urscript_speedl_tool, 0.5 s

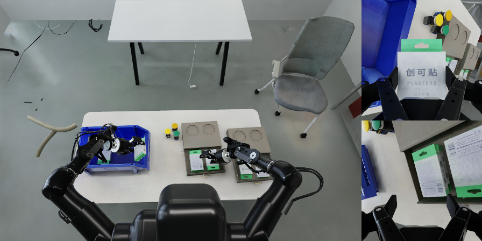R 155 1135 389, -56 81 15, 79 59 -18, 80. L -209 1060 430, 58 78 25, 71 -63 31, 72. Camera 1275, 1 87 49, 100 -1 0

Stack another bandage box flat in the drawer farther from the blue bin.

speedl(in_tool([-0.045, -0.067, -0.026, 0.40, -0.15, 0.28]), a=5) # right
rq_move(22) # right
speedl(in_tool([-0.082, 0.074, 0.050, -0.33, -0.14, -0.26]), a=5) # left
rq_move(56) # left
